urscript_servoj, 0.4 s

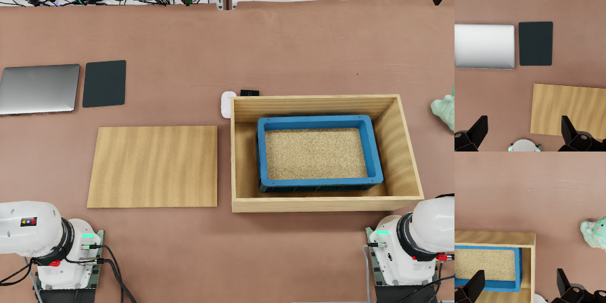R joints -2 -5 -1 -94 3 84 -4, 501 -530 460, -10 5 -99, 3 -100 -6, 90. L joints 4 -3 -7 -89 0 81 -6, 505 508 483, -10 1 -100, 6 -100 -2, 90. Camera -88 16 1033, 35 0 -94, -1 -100 -1
servoj([-0.0280, -0.0790, -0.0193, -1.6397, 0.0544, 1.4649, -0.0666]) # right
rq_move(0) # right
servoj([0.0642, -0.0530, -0.1164, -1.5560, 0.0078, 1.4065, -0.1099]) # left
rq_move(0) # left

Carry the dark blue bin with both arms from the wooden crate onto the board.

servoj([-0.0204, -0.1466, -0.0075, -1.7715, 0.0462, 1.5146, -0.0489]) # right
rq_move(16) # right
servoj([0.0201, -0.1113, -0.1749, -1.6844, -0.0177, 1.4604, -0.2076]) # left
rq_move(17) # left
